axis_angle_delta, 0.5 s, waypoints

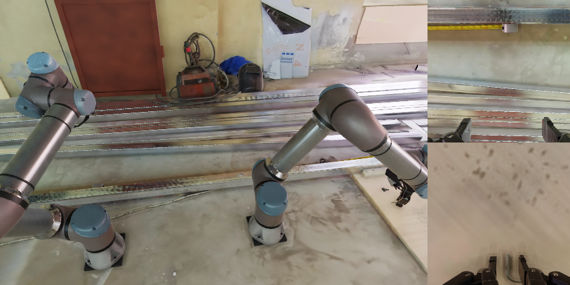R 25 -969 36, 0 0 -100, -71 70 0, 30. L 378 383 420, 48 -2 -88, 1 100 -2, 88. Camera -620 -10 1003, 77 -12 -62, -15 -99 0

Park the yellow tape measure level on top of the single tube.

right position: 0.0 0.0 7.1; gripper: 2.9
